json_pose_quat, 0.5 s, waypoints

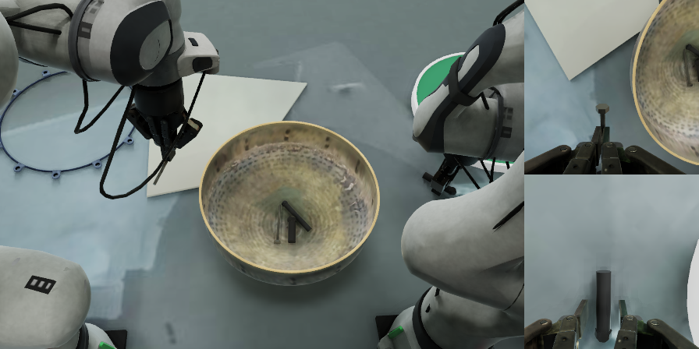R 338 -422 14, 0 0 -100, 72 -69 0, 36. L 291 131 228, -10 4 -99, -39 -92 0, 4. Camera -225 -5 887, 57 -3 -82, -5 -100 0
{"right": {"position": [0.338, -0.422, 0.014], "rotation": [0.001, -0.920, -0.392, 0.000], "gripper": 0.036}, "left": {"position": [0.291, 0.131, 0.228], "rotation": [0.010, -0.978, 0.201, 0.052], "gripper": 0.004}}

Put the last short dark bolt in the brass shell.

{"right": {"position": [0.340, -0.420, 0.015], "rotation": [0.000, -0.923, -0.384, 0.000], "gripper": 0.000}, "left": {"position": [0.303, 0.038, 0.194], "rotation": [0.004, -0.981, 0.193, 0.028], "gripper": 0.000}}
